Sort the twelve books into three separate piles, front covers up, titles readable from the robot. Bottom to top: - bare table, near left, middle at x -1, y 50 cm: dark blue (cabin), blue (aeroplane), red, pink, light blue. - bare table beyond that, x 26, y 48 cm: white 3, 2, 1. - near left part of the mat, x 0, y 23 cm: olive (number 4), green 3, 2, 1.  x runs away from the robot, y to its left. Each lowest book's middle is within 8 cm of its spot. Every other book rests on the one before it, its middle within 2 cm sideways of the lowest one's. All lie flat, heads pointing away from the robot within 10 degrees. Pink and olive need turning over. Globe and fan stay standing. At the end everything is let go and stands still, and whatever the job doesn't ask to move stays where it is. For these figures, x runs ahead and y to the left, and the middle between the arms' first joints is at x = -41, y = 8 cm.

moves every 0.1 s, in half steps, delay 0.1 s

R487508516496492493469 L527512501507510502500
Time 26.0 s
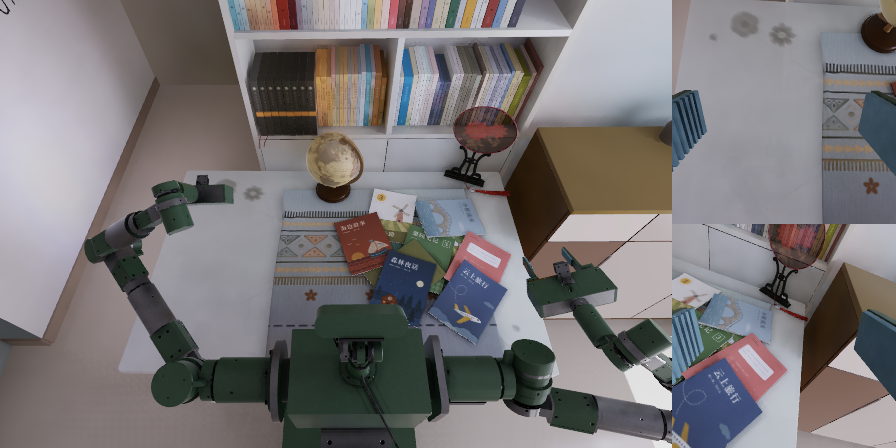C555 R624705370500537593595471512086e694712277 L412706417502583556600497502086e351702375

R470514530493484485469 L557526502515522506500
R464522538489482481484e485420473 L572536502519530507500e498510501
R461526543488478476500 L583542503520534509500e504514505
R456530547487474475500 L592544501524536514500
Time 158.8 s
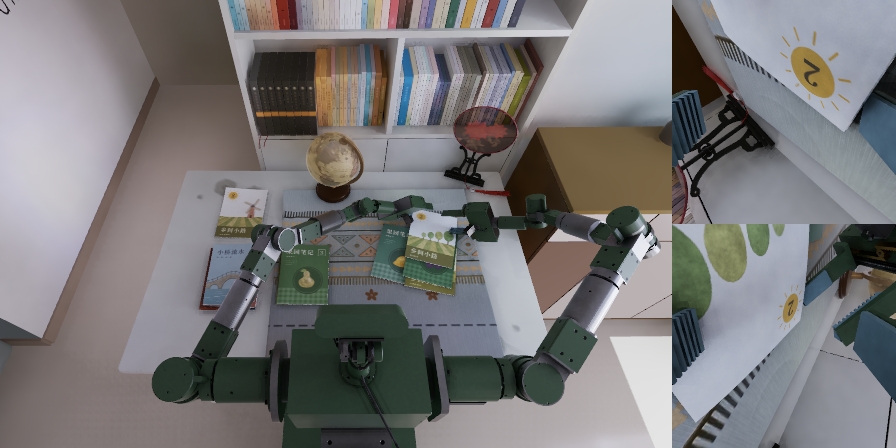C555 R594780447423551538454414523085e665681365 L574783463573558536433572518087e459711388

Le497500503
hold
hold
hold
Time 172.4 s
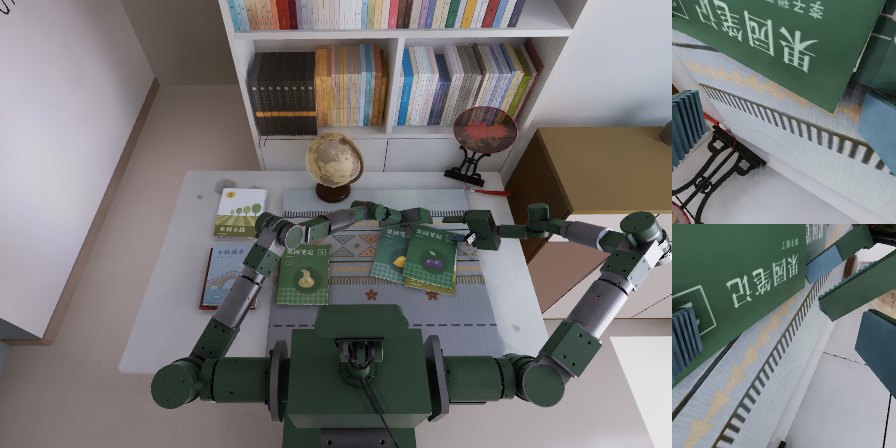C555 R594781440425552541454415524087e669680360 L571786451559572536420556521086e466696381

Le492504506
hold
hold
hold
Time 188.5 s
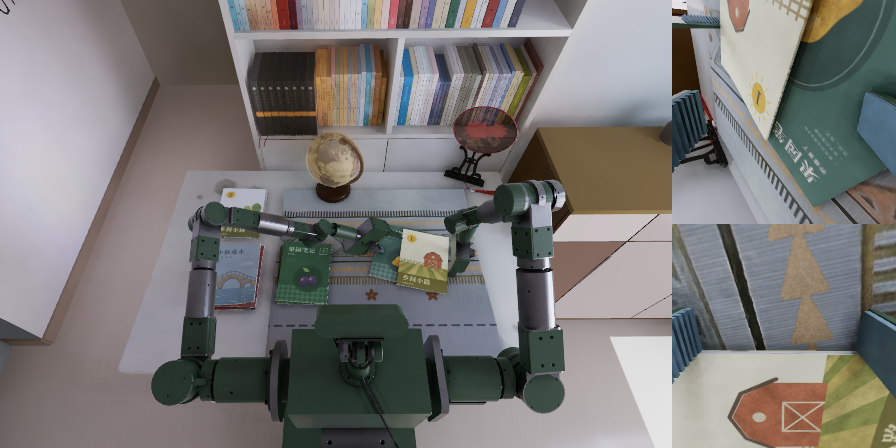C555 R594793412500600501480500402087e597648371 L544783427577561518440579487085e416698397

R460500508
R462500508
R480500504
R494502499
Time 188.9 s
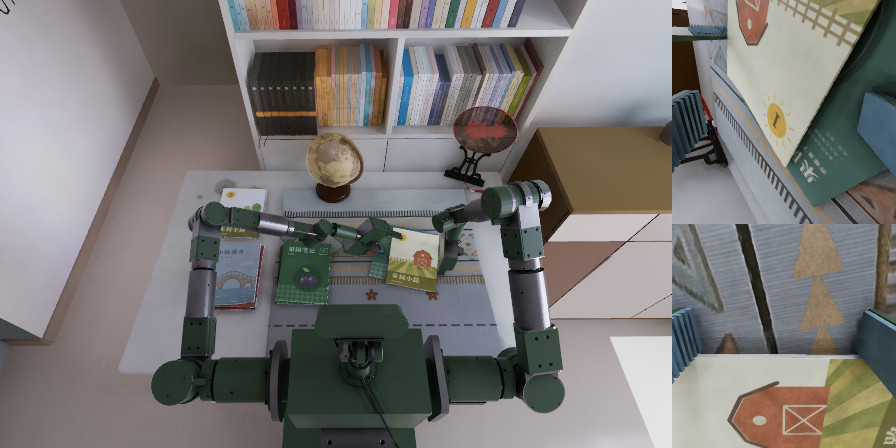C555 R586793414500600500481500402087e592648371 L544783427577561518440579487085e416698397

R507494496
R516484497
R510462499500502503500
R500444500498506504500
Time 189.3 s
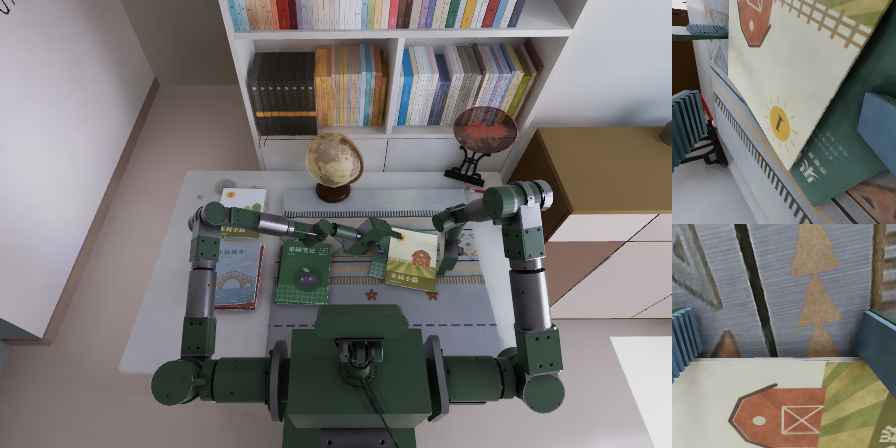C555 R586791414499600500480500402087e594647370 L544783427577561518440579487085e416698397

R496458501495518512500
R493478501490528519500
R491484502488538523493e555506504
R487488500486544527493e558510504
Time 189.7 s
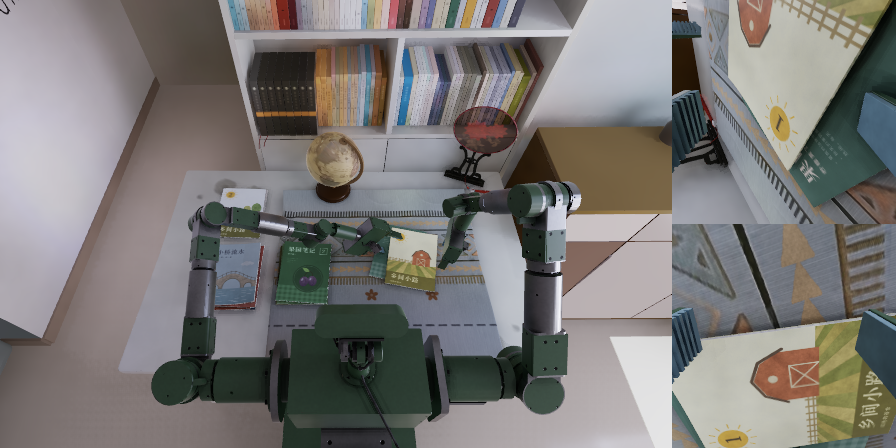C555 R586783414489599496465492407085e604644367 L544783427577561518440579487085e416697397

R487490500485544528493 L505480496508504506500
R487492500485544528494 L508460491513508513500
R487494500486546530493 L515462480525512524500
R488494502486546530495 L521472472536516530500
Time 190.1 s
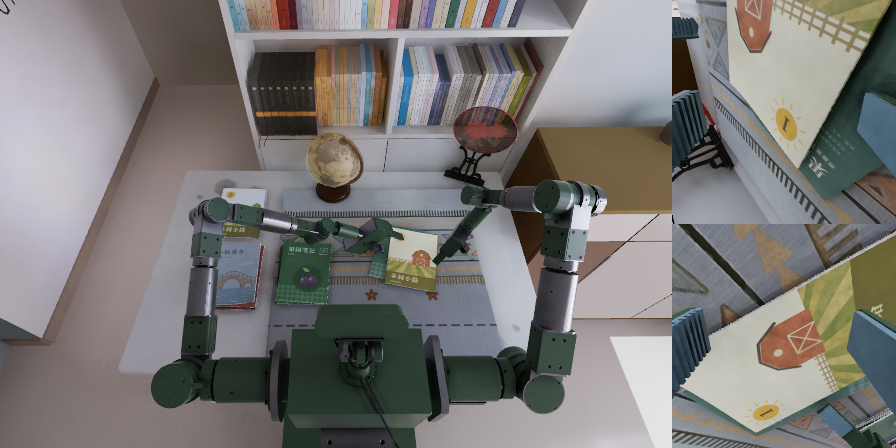C555 R583781414465594493440472425076e618647368 L544780426573566519434575496085e422688394

R488492502485546528494 L519486476529516525500
R487492500485544528494 L513496487521512519500
R488492502485544528493 L506500492511504509500
R488494502485546528494e559522487
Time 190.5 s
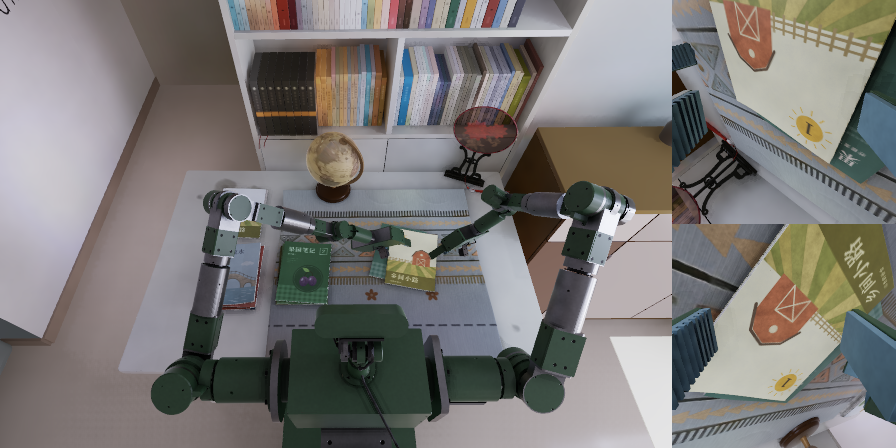C555 R580779414444583499427450453068e634652366 L548777421564573525423562516085e438672384

R488494502486546530492e560524484
R488492502485546528493
R488494502485546528493
R490494503485544528494
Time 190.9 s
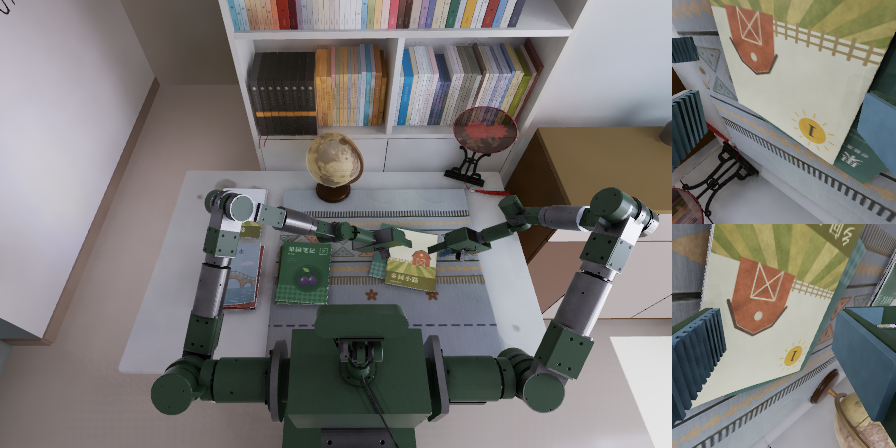C555 R577778415429569513430431485059e648658363 L548777420563573526423561516085e439671383

R491496502485544528500
R491498502486544527500
R496504501490534522500
R498506501493526516500
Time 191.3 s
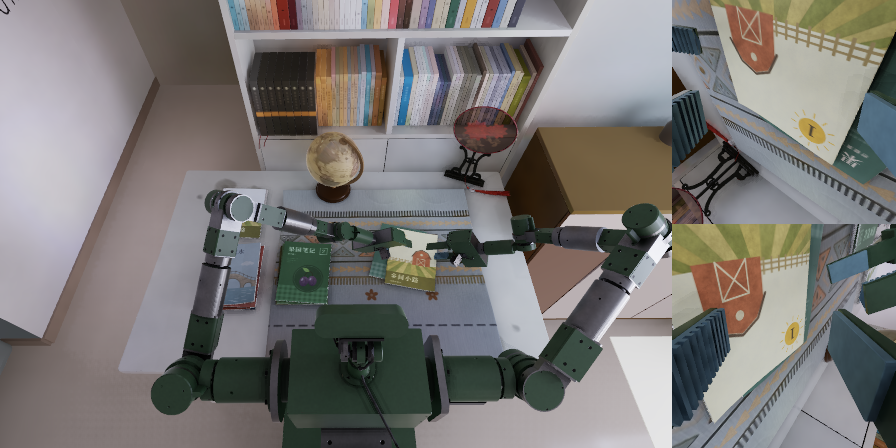C555 R575777415423556530445417514056e663668357 L548777420563573526423562516085e439671383

R498504501495514509500
hold
hold
hold
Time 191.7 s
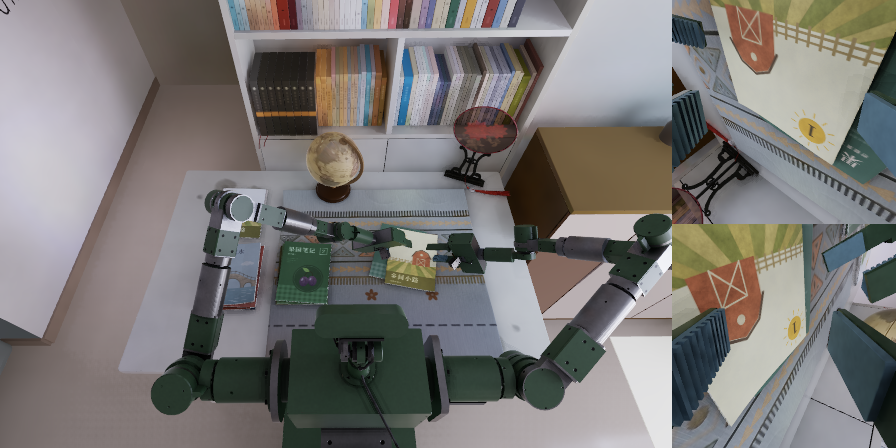C555 R575778415423553535452415521056e669674355 L548777420563573526423562516085e439671384

hold
R492508494500498500500 L493510501
R485516489502494499500 L484520500
R491522492 L489526499
R497526497 L497530500
R502516499498500501531 L502524499
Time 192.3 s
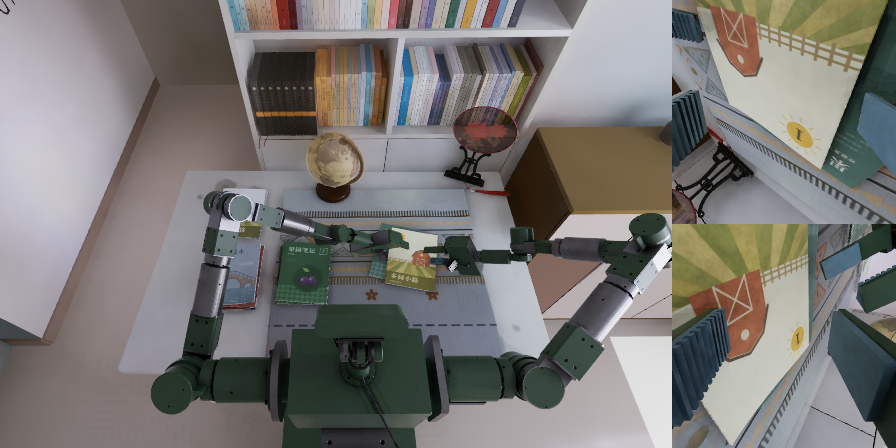C555 R572782413422553533451415520056e669677357 L547781420563573526423562515085e438674385

R502506499498500501531 L502516499
R500502500500500500516 L502508499
hold
hold
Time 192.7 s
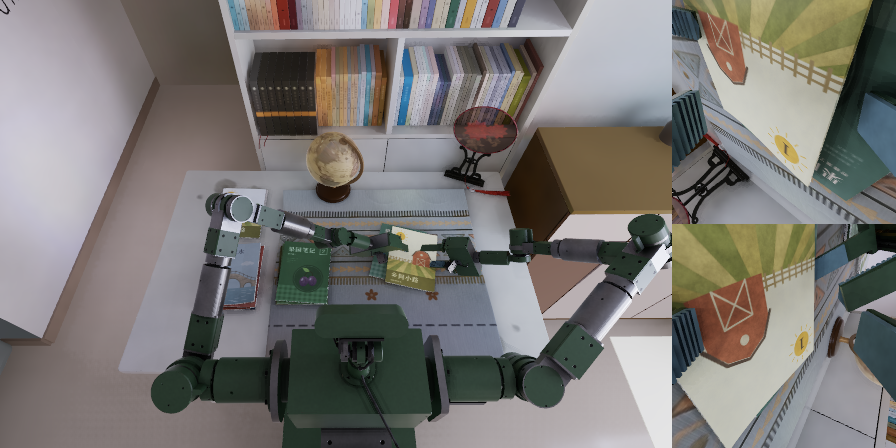C555 R572782413421551533453414519085e670679357 L547784420563573526423562515085e438676387

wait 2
L500504500
L500508500
L500504500
hold
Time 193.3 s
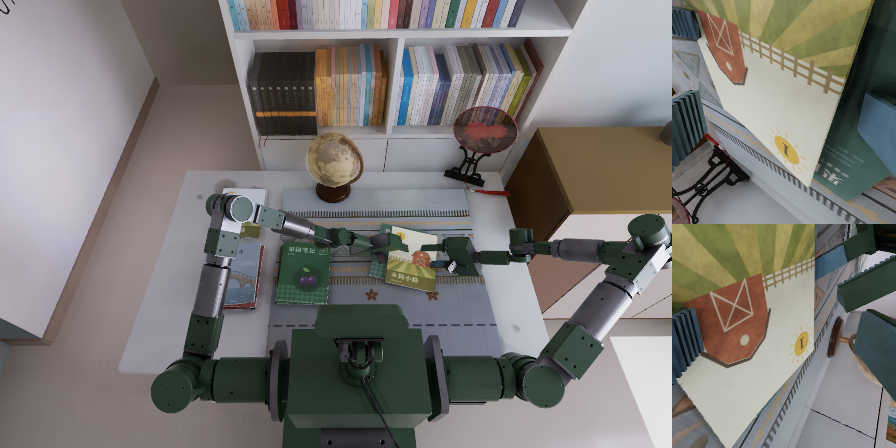C555 R572782413421551533453414519085e670679357 L547784420564573526423562515085e438677387

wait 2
L501498502
L503494500
L509498498
L516500497
L516500497
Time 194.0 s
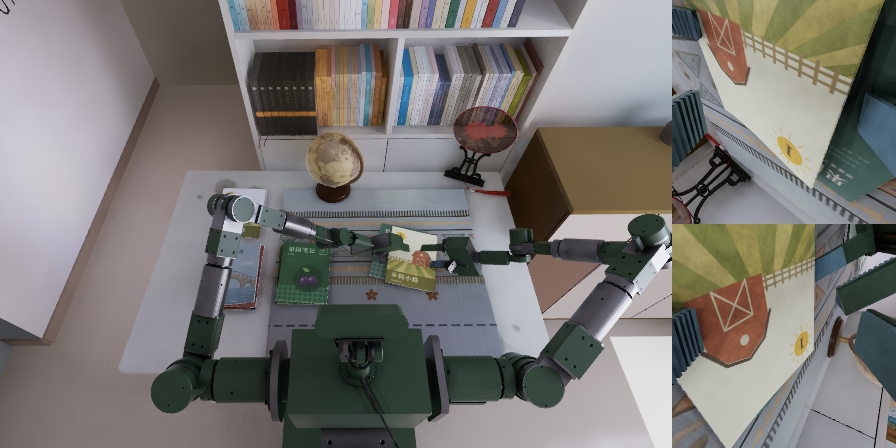C555 R572782413421551533453414519085e670679357 L549784420563573526423562516085e439677387

L515500496
L507498496498498494500
L499496498497500487500
L496496501497500487500
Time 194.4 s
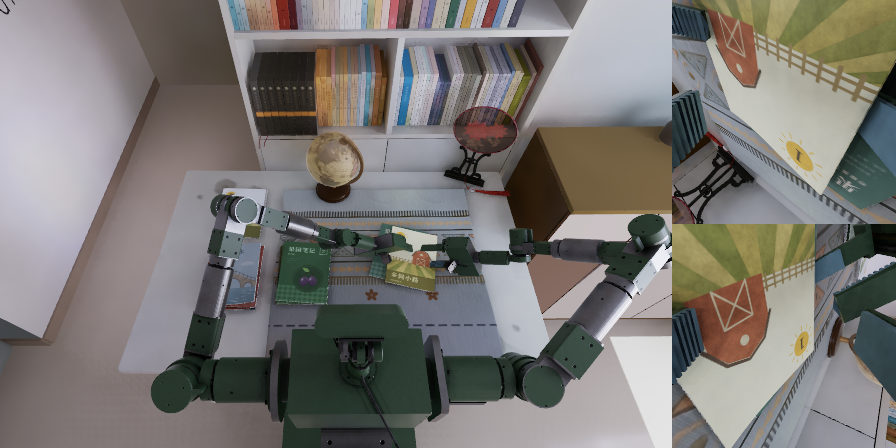C555 R572782413421551533453414519085e670679357 L550784420565571526424564515085e439679388

L497494500497498487500
L497494500497500484500
L497494503496500483500
R503502500 L497494500496500483500
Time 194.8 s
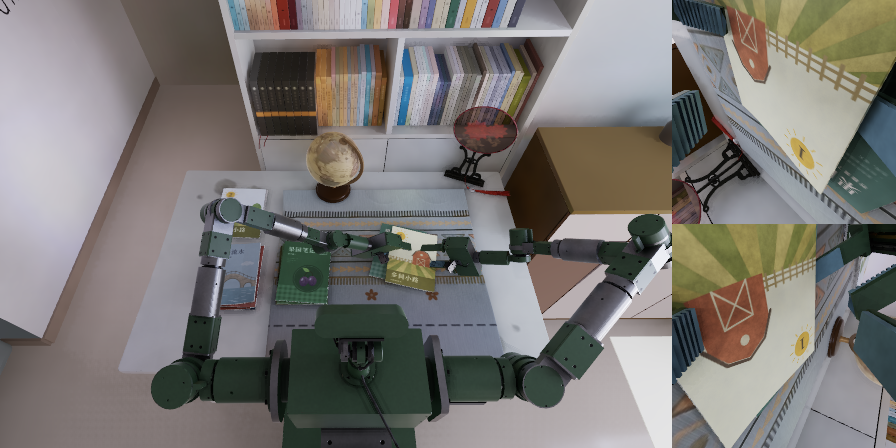C555 R572782413421551533453414520085e670679357 L550783420573564525432572514086e427689394

L497494500497500484500
R501500502 L497494500496498485500
L498494501494500484500
L500492500496500483500
